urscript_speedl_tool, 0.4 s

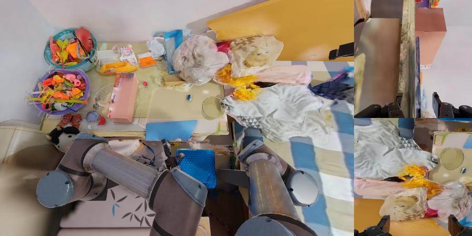R 486 316 301, 0 86 51, -100 3 -3, 87. L -76 938 153, -37 0 93, 1 -100 0, 48. Camera 942, 1 95 32, 100 -1 0

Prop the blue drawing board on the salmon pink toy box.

speedl(in_tool([0.000, 0.000, 0.000, 0.00, 0.00, 0.00]), a=5) # right
rq_move(1) # right
speedl(in_tool([-0.001, 0.001, 0.026, 0.00, -0.01, 0.00]), a=5) # left
rq_move(168) # left
